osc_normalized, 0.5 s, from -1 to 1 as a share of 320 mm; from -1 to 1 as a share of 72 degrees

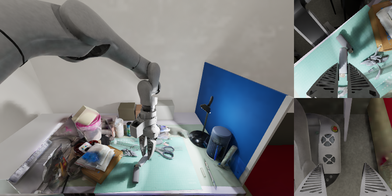R -100 -300 -186, 34 0 -94, 0 -100 0, 119. L 156 35 63, -18 4 -98, 63 77 -8, 26. Base. Camera -239 24 574, 89 1 -45, 0 -100 -2

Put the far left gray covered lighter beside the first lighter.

[0.000, 0.000, 0.000, 0.000, 0.000, 0.000, -0.98, -0.124, 0.007, -0.074, 0.032, -0.014, 0.530, 0.75, 0.000, 0.000, 0.000]
